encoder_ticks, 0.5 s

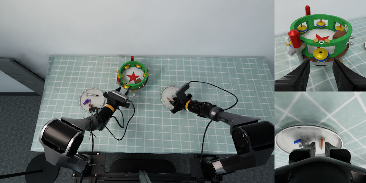R joints 12 103 -35 -69 -18 44, 330 -150 23, 44 41 -80, -68 73 0, 20. L joints -26 100 -22 3 -53 -4, 353 131 101, 84 -40 -36, -43 -90 0, 39. Camera 36 50 851, 39 1 -92, 2 -100 0
2190,3216,1645,1267,1845,2544,20,1755,3183,1801,2081,1441,2001,39

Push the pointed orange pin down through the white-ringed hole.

2190,3232,1650,1328,1837,2479,20,1755,3183,1801,2081,1441,2001,39
